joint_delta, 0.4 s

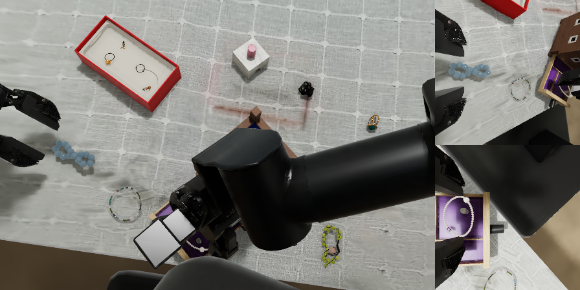R joints -79 -8 117 -108 -24 43 40, 213 82 33, -22 15 -96, 66 75 -4, 63. L joints 83 125 17 -63 46 -49 -42, 336 368 67, -14 -56 -82, -97 24 0, 47. Camera 154 39 867, 26 4 -97, 14 -99 0

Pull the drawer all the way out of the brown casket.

R508492487495522506518512 L244377321092464796712488
